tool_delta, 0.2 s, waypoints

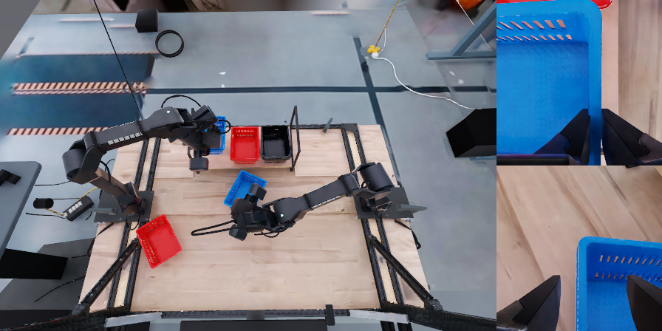R -50 808 232, -63 64 44, 43 -18 88, 34. L -153 733 422, 24 95 20, 0 20 -98, 5. Camera 916, -1 90 44, 100 1 0

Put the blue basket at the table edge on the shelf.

R495499504500500500501 L495505524500500500495
